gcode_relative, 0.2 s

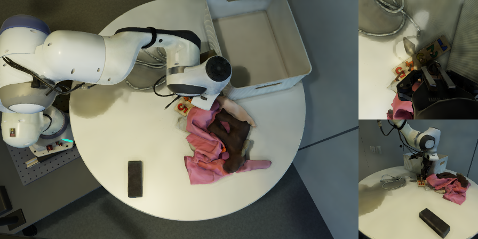R 572 -181 31, 6 16 -99, 99 -10 4, 32. Camera 311 -468 1056, 12 22 -97, 89 -46 0

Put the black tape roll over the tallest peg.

G91 G1 X0.0 Y0.0 Z0.0 A0.0 B0.0 C0.0 S31.3
